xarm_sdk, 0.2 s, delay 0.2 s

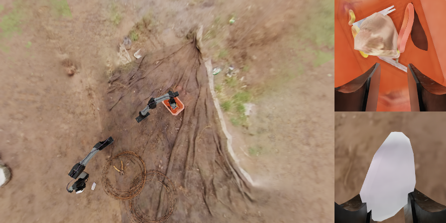R 291 -887 63, 40 -87 -28, -89 -30 -34, 26. L 133 752 206, 46 -10 -88, -30 -95 -6, 32. Camera 384 466 1497, -16 12 -98, 61 79 0
right.set_servo_cartesian([291.4, -887.5, 63.2, -130.0, -64.0, -118.1])
right.set_gripper_position(251)
left.set_servo_cartesian([133.0, 752.3, 206.3, -176.4, -28.1, -19.4])
left.set_gripper_position(309)

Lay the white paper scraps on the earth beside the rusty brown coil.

right.set_servo_cartesian([292.5, -888.0, 38.5, -131.7, -66.1, -115.0])
right.set_gripper_position(0)
left.set_servo_cartesian([132.1, 748.3, 205.0, -177.9, -28.3, -18.7])
